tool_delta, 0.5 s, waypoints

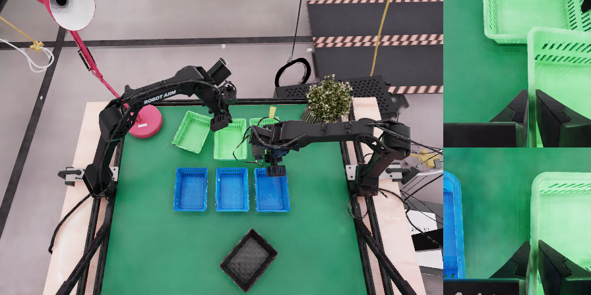R 140 945 378, -12 98 19, -6 -19 98, 5. L 0 888 490, 52 83 -19, 0 -22 -97, 5. Camera 1005, -3 92 40, 100 3 0

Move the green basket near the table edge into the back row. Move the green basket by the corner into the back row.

R498493502500499504495 L501478511499499504495
